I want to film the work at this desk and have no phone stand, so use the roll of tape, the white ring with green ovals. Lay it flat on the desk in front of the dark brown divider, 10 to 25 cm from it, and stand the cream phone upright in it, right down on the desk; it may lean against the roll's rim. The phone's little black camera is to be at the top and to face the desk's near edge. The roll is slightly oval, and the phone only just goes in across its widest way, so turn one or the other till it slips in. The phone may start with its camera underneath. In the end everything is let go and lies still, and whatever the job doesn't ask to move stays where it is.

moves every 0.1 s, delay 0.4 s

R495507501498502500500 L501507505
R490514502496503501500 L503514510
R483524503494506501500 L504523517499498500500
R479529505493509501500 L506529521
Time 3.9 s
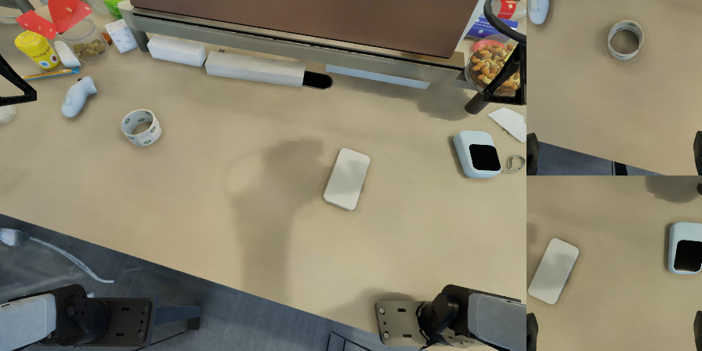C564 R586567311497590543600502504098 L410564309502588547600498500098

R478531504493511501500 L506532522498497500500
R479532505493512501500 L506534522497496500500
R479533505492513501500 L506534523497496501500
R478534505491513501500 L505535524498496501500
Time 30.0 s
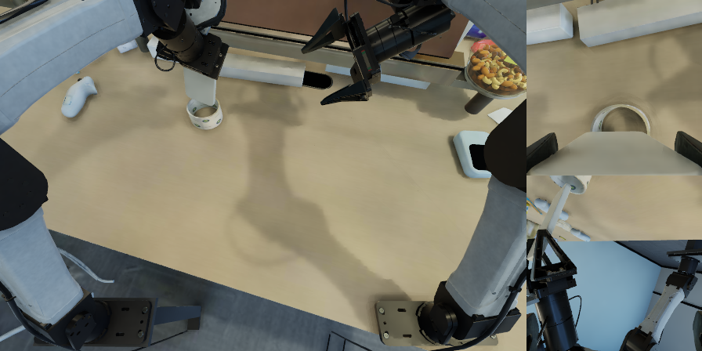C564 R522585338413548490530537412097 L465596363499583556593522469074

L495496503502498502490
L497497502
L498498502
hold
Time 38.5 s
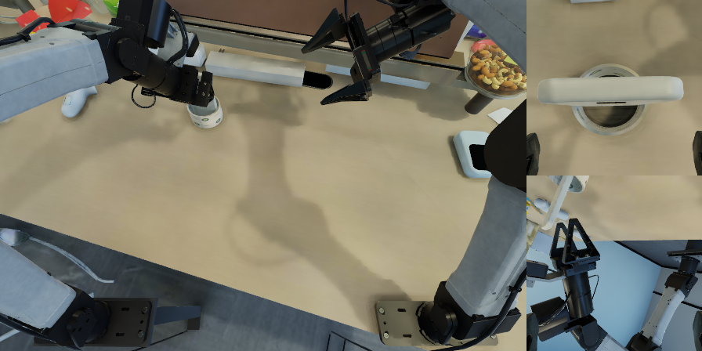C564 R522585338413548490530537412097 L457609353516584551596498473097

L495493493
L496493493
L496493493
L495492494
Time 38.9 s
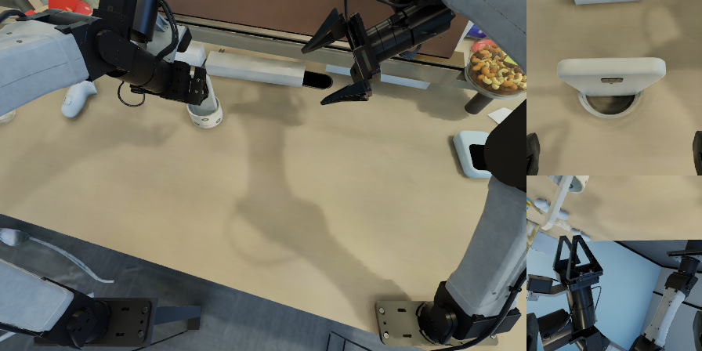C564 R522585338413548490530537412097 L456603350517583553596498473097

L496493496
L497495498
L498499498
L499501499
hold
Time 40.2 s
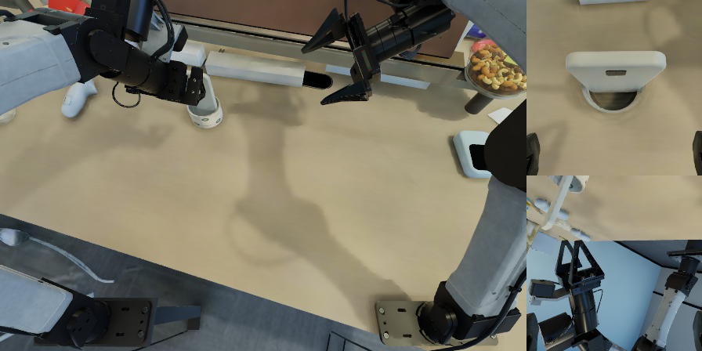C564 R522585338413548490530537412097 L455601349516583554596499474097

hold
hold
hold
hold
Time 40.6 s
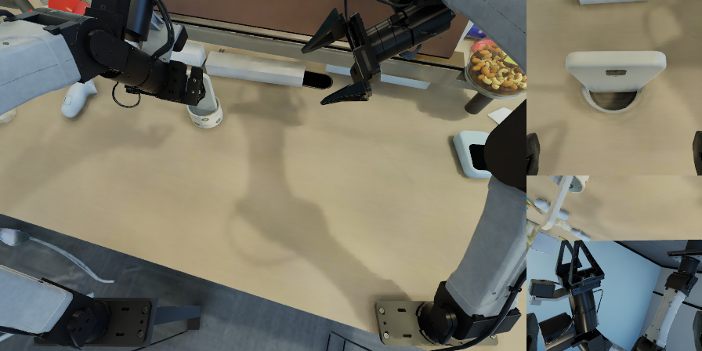C564 R522585338413548490530537412097 L455601349516583554596499474097

done
